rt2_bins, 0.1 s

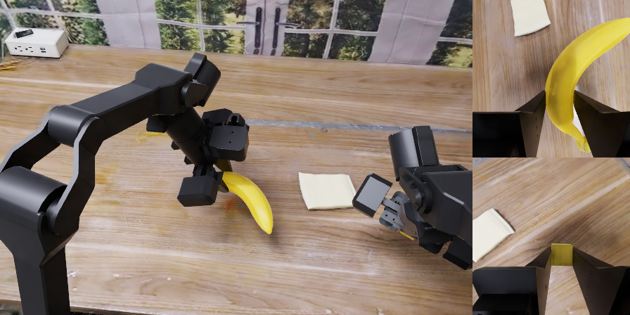R 288 -257 89, 42 -24 -88, -53 -84 -2, 20. L 362 60 90, 6 -42 -91, -99 10 -11, 29. Camera -122 -2 702, 66 6 -75, 9 -100 0

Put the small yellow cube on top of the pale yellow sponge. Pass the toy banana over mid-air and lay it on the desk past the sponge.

0 128 128 128 128 128 128 255 128 128 128 128 128 128 255
